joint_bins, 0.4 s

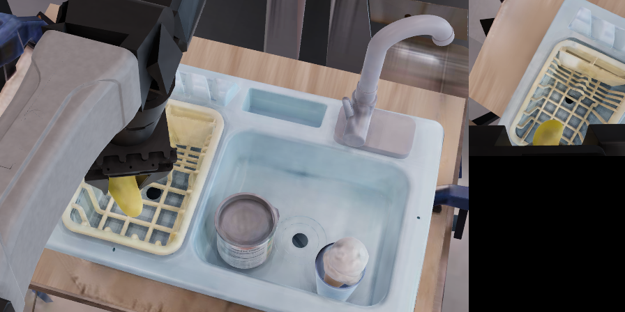R joints -1 101 94 -71 -18 -27, 334 29 132, 19 31 -93, 49 -85 -19, 28. Camera 35 -179 748, 50 15 -85, 29 -96 0

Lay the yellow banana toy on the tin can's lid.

127 129 129 127 128 127 85
